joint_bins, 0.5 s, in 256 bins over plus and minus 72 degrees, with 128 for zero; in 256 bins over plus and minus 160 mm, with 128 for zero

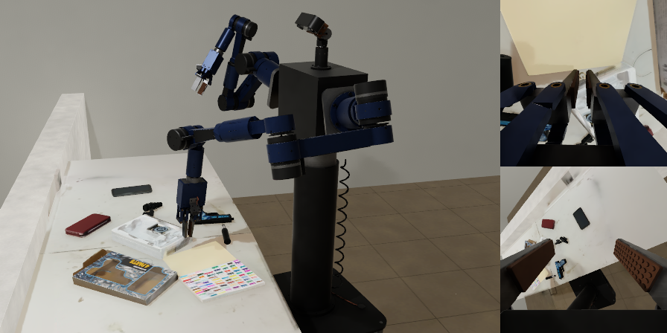R joints 97 -61 -153 -69 -146 -98, 252 -509 384, 55 8 -83, -51 -75 -41, 75. L joints 2 72 -67 88 -67 19, 468 92 70, 12 -7 -99, 99 12 11, 10. Torso joints 60. Base. Head -8 55. Camera 852 1594 853, -35 -87 -34, -93 37 0

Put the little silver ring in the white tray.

128 128 128 128 128 128 255 129 154 168 127 147 161 22 128 128 128 128 128 128
